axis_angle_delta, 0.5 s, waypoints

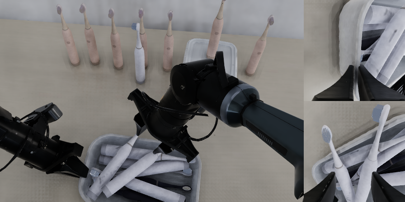R 297 -11 125, 3 32 -95, -62 -74 -27, 42. L 239 132 72, -5 -64 -77, -5 -76 64, 6. Camera -3 -40 727, 54 5 -84, 9 -100 0

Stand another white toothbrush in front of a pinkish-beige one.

right position: -2.4 1.0 -0.6; rotation: -0.26 0.83 -0.50 14.3; gripper: 4.2
left gripper: 0.1
